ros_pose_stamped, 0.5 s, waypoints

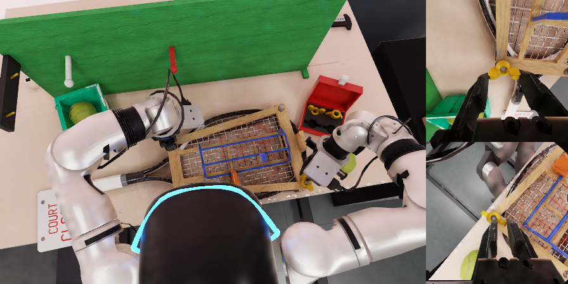R 152 -235 83, -31 36 -88, 73 69 2, 15. L 280 79 74, 0 0 -100, -98 -22 0, 45. Camera 59 -4 692, 31 -4 -95, -11 -99 0
right_pose: {position: {x: 0.1522, y: -0.2350, z: 0.0827}, orientation: {x: -0.381, y: -0.892, z: -0.106, w: 0.218}}
right_gripper: {position: 0.0155}
left_pose: {position: {x: 0.2796, y: 0.0795, z: 0.0738}, orientation: {x: -0.781, y: 0.624, z: 0.001, w: 0.000}}
left_gripper: {position: 0.0453}

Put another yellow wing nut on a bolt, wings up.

right_pose: {position: {x: 0.1535, y: -0.2382, z: 0.0813}, orientation: {x: -0.368, y: -0.886, z: -0.149, w: 0.241}}
right_gripper: {position: 0.0000}
left_pose: {position: {x: 0.2796, y: 0.0794, z: 0.0737}, orientation: {x: -0.781, y: 0.625, z: 0.002, w: 0.000}}
left_gripper: {position: 0.0000}
